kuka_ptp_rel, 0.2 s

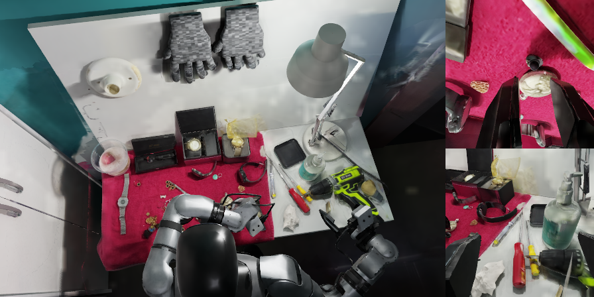R joints 21 -38 -62 2 34 22 85, 164 -348 173, 84 48 -26, 47 -88 -9, 80. L joints -94 -1 -99 0 14 55 -79, 212 -72 39, 23 14 -96, -52 85 0, 25. Camera 3 -24 1089, 38 -3 -93, -11 -99 -2

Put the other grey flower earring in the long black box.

L: PTP_REL {A1 0.15, A2 -0.01, A3 0.04, A4 -0.08, A5 0.34, A6 0.06, A7 -0.22}
L: GRIP(24.6)
